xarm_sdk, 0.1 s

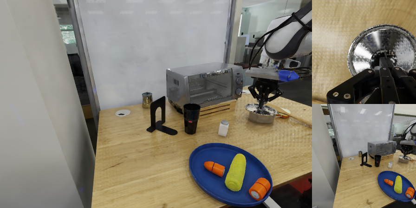R 426 -226 117, -1 1 -100, 100 -4 -1, 3. Camera 291 528 422, 68 -61 -41, -68 -73 -4
arm.set_servo_cartesian([425.7, -225.8, 116.6, -179.7, -0.5, 87.9])
arm.set_gripper_position(28)

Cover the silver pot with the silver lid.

arm.set_servo_cartesian([436.9, -273.0, 110.4, -180.0, -0.1, 89.9])
arm.set_gripper_position(0)
